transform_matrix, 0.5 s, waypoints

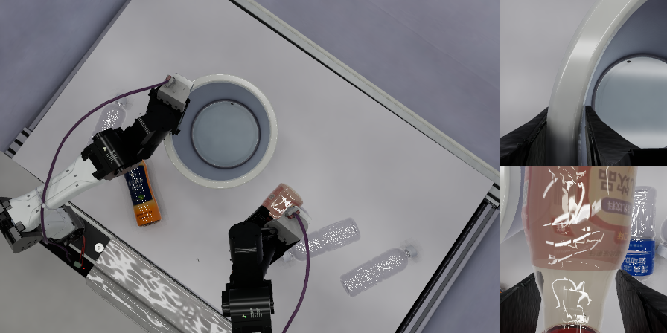R 305 -93 335, 69 12 -71, -4 -98 -20, 50. L 417 222 282, 84 14 -53, 11 -99 -8, 20. Camera 288 -70 1492, 8 6 -99, 59 -81 0
right matrix: 0.720 -0.044 0.692 0.305 -0.173 -0.978 0.118 -0.093 0.671 -0.205 -0.712 0.335; gripper: 0.050
left matrix: 0.539 0.109 0.835 0.417 -0.009 -0.991 0.136 0.222 0.842 -0.081 -0.533 0.282; gripper: 0.020

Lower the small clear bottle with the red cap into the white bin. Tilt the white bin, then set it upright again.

right matrix: 0.783 0.206 0.586 0.287 -0.021 -0.934 0.357 -0.064 0.621 -0.292 -0.727 0.376; gripper: 0.007
left matrix: 0.402 0.137 0.905 0.370 -0.148 -0.966 0.212 0.179 0.903 -0.219 -0.368 0.307; gripper: 0.000
